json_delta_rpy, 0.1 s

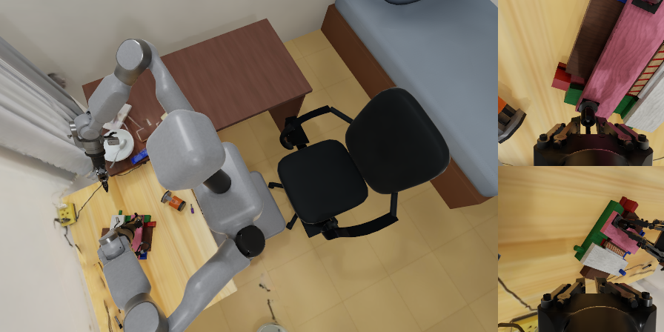R 467 -269 131, 34 61 -72, -26 79 55, 14. L 410 -117 45, -3 -50 -87, 100 -6 -1, 21. Camera -7 210 1188, -13 -28 -95, -90 43 0

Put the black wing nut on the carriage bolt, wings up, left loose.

{"right": {"grip": 0.15}, "left": {"position": {"x": 0.1, "y": 0.0, "z": 0.0}, "rotation": {"roll": -0.1, "pitch": -0.1, "yaw": -5.6}, "grip": 0.00}}
